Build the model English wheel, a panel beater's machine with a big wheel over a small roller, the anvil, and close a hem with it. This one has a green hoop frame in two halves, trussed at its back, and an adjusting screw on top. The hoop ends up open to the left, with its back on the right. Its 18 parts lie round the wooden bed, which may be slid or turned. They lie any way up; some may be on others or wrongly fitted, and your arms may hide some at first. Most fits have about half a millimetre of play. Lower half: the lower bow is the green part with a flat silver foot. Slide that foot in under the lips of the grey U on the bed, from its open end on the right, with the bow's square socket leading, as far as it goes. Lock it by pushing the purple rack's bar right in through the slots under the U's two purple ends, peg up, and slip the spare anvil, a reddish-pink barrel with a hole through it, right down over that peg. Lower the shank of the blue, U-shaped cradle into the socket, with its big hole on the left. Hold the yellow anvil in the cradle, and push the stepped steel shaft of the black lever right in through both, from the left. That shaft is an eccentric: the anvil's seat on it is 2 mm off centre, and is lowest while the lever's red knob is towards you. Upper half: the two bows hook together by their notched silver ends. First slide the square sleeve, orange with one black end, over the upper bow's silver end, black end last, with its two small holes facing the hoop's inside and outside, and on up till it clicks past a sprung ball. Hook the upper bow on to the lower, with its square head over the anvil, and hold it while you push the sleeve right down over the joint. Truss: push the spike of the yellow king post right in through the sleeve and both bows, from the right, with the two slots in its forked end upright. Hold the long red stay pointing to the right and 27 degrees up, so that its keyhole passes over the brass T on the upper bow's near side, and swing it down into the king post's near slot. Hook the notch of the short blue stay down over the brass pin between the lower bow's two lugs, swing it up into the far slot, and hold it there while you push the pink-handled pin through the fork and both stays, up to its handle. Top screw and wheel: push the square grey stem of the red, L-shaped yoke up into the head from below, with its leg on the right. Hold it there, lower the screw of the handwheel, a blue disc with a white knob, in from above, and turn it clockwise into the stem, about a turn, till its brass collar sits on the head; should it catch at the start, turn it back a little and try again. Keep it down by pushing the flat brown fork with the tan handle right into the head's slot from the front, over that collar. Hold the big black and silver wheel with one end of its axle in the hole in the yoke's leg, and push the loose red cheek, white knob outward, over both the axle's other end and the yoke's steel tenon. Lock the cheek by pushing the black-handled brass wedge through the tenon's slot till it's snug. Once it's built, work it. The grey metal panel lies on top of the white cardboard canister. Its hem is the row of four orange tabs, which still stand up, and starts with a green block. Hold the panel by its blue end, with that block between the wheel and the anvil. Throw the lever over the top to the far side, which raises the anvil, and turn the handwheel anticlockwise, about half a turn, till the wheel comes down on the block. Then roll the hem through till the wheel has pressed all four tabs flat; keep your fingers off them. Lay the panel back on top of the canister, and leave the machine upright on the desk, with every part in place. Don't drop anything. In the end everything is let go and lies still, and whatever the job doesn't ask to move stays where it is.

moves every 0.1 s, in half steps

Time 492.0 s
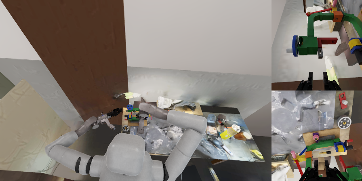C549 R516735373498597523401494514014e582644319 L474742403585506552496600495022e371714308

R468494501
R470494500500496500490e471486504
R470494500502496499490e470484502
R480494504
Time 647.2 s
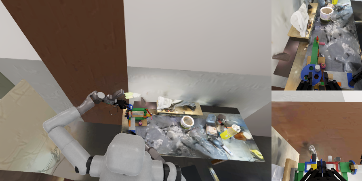C549 R492765360429501570499400500002e589748253 L490717396581557509510500401024e383670328

R521494493500488496498
R532488497499488494498
R527488497500490496498
R527490497502492495498
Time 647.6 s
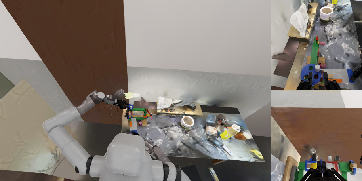C549 R497764359423504564496400501002e596744255 L490717396581558509510500401024e383670328

R529490496500492496498
R532488497500492496498
R529490496500492496498
R529492496500492496498
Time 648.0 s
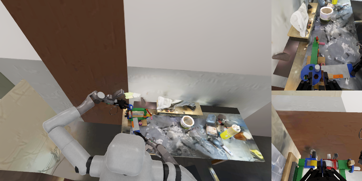C549 R502763358420506559493400502002e602739256 L490717396581558509510500401024e383670328

R531492496501490497498
R531492496500492496498
R532494499500494496498
R530492498501494497498
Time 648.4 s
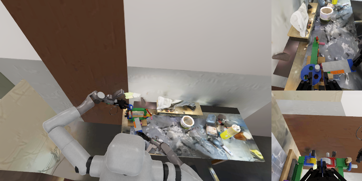C549 R508761357416508554492400501002e607734257 L490717396581558509510500401024e383670328

R530494500500496496498
R530494500500496496498
R530492498
R532494497501496497498
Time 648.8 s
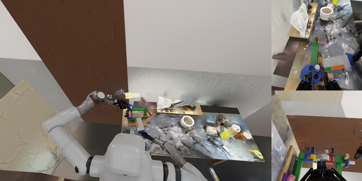C549 R514760356415509552490401501002e610729258 L490717396581558509510500401024e383670328

R532496497500494496498
R522498501
R520496502
R526494500
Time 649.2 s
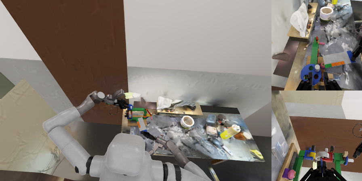C549 R518759356414510550489401501002e613725258 L490717396581558509510500401024e383670328

R531494502499498498498
R530496500
R531494502
R530496500501498497498
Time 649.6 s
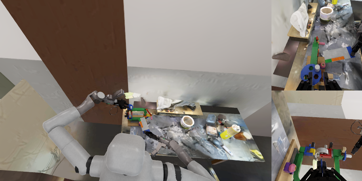C549 R524757356413511549488401501002e616719259 L490717396581558509510500401024e383670328

R531496502
R522498501
R520498502
R525494502499500498498
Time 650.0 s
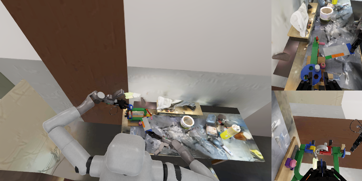C549 R529757356413512548487401501002e618715259 L490717396581558509510500401024e383670328

R532494504
R531496502
R529496503501502497498
R529496503
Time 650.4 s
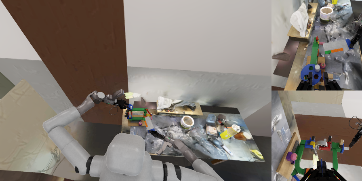C549 R535755357414512549486401500002e620710260 L490717396581558509510500401024e383670328

R529496501
R522498501
R520498502
R525496502499502498498
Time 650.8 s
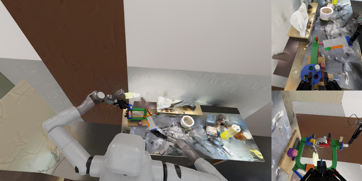C549 R540754357414512550486401501002e621705261 L490717396581558509510500401024e383670328

R530496505
R529498503499502498498
R529498503500504500498
R529496503
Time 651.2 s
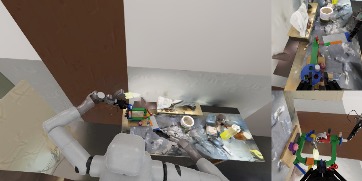C549 R546754358415513551486401501002e621703260 L490717396581558509510500401024e383670328

R530496505502504499498
R522496506
R521496504
R526496504500504500498
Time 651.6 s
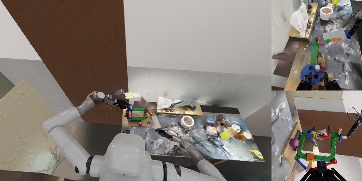C549 R550753358416513553486401501002e620704257 L490717396581558509510500401024e383670328

R529494507502506499498
R528496505502506499498
R531496506
R531494506500504500498
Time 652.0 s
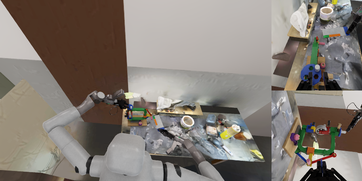C549 R556752359418513555486401501002e619705254 L490717396581558509510500401024e383670328

R531494506500506500498
R521496504
R521498504502504499498
R525494507503504501498
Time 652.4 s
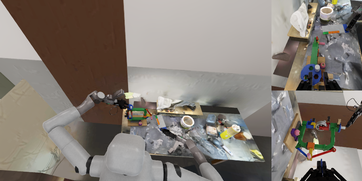C549 R561751360419512558486401501002e619706253 L490717396581558509510500401024e383670328

R529494507503506501498
R531496506502506499498
R531496506500506500498
R532494508500506500498
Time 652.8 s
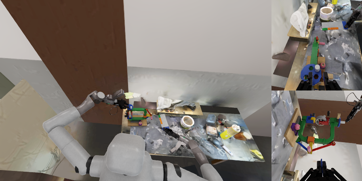C549 R567751361422512561486401501002e618707251 L490717396581558509510500401024e383670328

R530494509503506501498
R520496507
R519498505500506500498
R525496507500508500498
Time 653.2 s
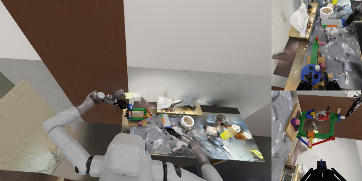C549 R571750363424511564487401502002e618707250 L490717396581558508510500401024e383670328

R529494507503508501498
R532496508503508501498
R532496508500508500498
R530494509500506500498
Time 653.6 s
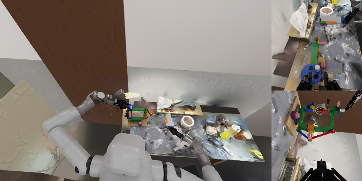C549 R577750364428510568488401502002e617708249 L490717396581558508510500401024e383670328

R529496507503506501498
R522496506
R520498507502506499498
R525496507500508500498
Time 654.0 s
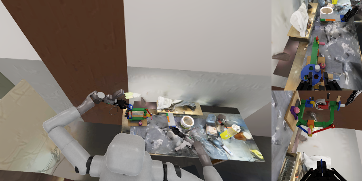C549 R582749365431509571488401502002e617708249 L490717396581558508510500401024e383670328

R530496509501510502498
R530496509503508501498
R530498509503508501498
R530496509503510501498
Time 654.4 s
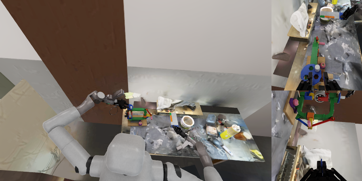C549 R588749367435508576490401502002e616709248 L490717396581558508510500401024e383670328

R530496509501510502498
R522496506
R522498506502506499498
R525498509503508501498
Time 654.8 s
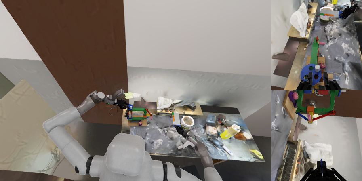C549 R593749368439507579490400502002e616709247 L490717396581558508510500401024e383670328

R531496511503510501498
R531498511501510502498
R531498511501510502498
R528498510503510501498
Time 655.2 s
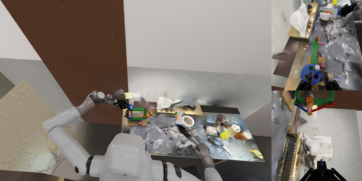C549 R599749370445506583492400502002e616710247 L490717396581558508510500401024e383670328

R528500510503510501498
R520500507500506500498
R520500507500506500498
R525500509503510501498
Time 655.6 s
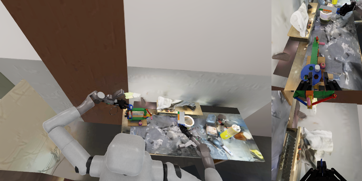C549 R603749371449505586493400502002e616711247 L490717396581558508510500401024e383670328

R528504510503512501498
R528504510501512502498
R528502510501512502498
R528502510503510501498
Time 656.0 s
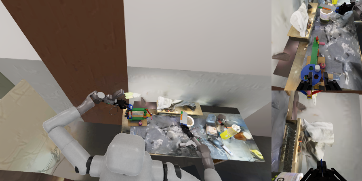C549 R609751373457504590494400502002e615712247 L490717396581558508510500401024e383670328

R523504508501508502498
R521506508501510502498
R521508508503512501498
R520510507501510502498
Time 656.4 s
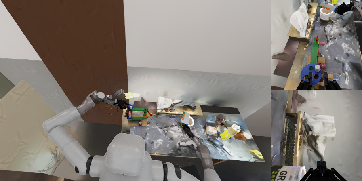C549 R613753374463503593496400502002e615713247 L490717396581558508510500401024e383670328

R518508507501510502498
R518508507503510501498
R515508504503508501498
R513504505501506502498
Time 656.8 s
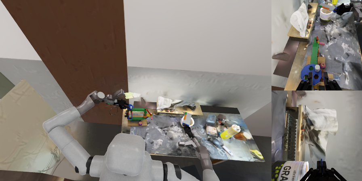C549 R617755375469502595497400501002e614715247 L490717396581558508510500401024e383670328

R513502505501506502498
R509502505
R506506504502504499498
R506506504502506499498
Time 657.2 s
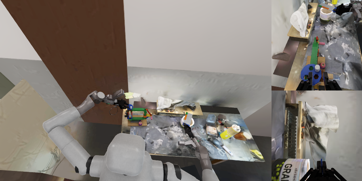C549 R619756376473502596497400501002e614716247 L490717396581558508510500401024e383670328

R505506502
R501506502501504502498
R503506503
R503506503500504500498
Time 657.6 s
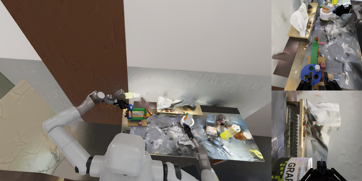C549 R619758376475502597498400501002e613717247 L490717396581558508510500401024e383670328

R505504502
R503504503503504501498
R503504503
R503506503501504502498
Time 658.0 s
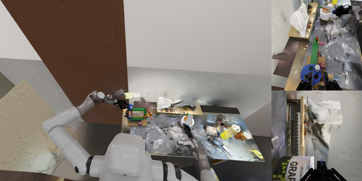C549 R620760376478501598499400501002e613718247 L490717396581558508510500401024e383670328

R503506503500506500498
R503506503
hold
hold
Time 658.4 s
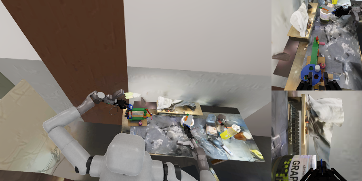C549 R621761377480501598499400501002e612719247 L490717396581558508510500401024e383670328

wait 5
R500502500
R498506501500502500498
R498510501
R497512499
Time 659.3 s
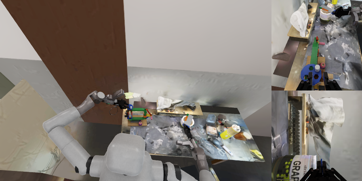C549 R620762377481501598499400501002e612720247 L490717396581558508510500401024e383670328

R500506500
R500506500
R500508500
R500512500
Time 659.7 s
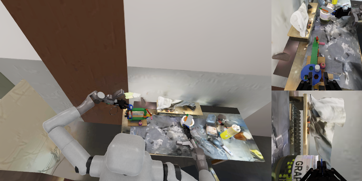C549 R620763377481501598499400501002e612721248 L490717396581558508510500401024e383670328

R500508500
R500504500
R500504500
R500506500
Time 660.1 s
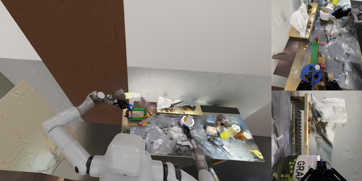C549 R620764377481501598499400501002e612722248 L490717396581558508510500401024e383670328

R500506500
hold
R500502500
hold
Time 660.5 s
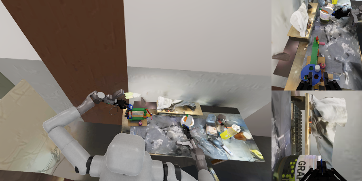C549 R620765377481501598499400501002e611722248 L490717396581558508510500401024e383670328

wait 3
R500502500501500502514
R500500500500500500506
R500500496500500500511
R501500493500500500507
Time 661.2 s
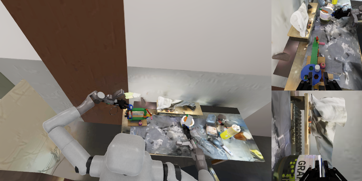C549 R621765376481500598499400500012e611722248 L490717396581558508510500401024e383670328

R499502494500500500506
hold
R502500488
R504500479
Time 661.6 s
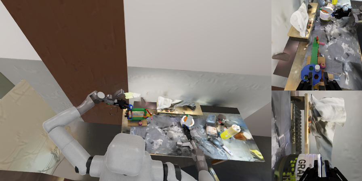C549 R621765375481500598499400500015e611722247 L490717396581558508510500401024e383670328

R504502474
R501502482
R502502484
R502500484
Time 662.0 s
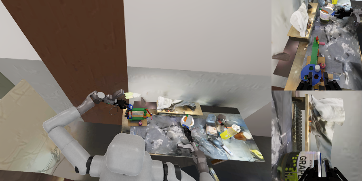C549 R622765371481500598499400500015e611720245 L490717396581558508510500401024e383670328

R503502481
R502502484
R501502487
R501500487
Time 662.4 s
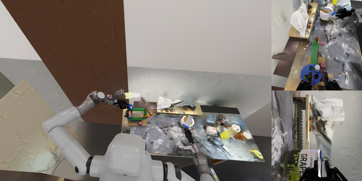C549 R622765368481500598499400500015e611719243 L490717396581558508510500401024e383670328

R500500489
R501502491
R501500491
R502500488
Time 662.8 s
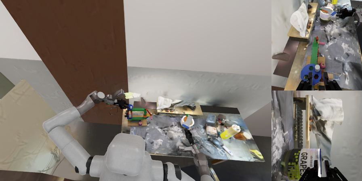C549 R623765366481500598499400500015e610719242 L490717396581558508510500401024e383670328

R500500489
R500502489
R500500489
R502500490
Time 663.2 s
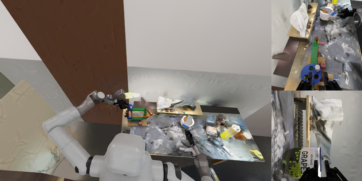C549 R623765364481500598499400500015e610718241 L490717396581558508510500401024e383670328

R502500490
R502502490
R502502488
R501502493
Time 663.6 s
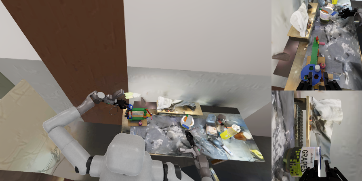C549 R623765363481500598499400500015e610717240 L490717396581558508510500401024e383670328

hold
hold
hold
hold
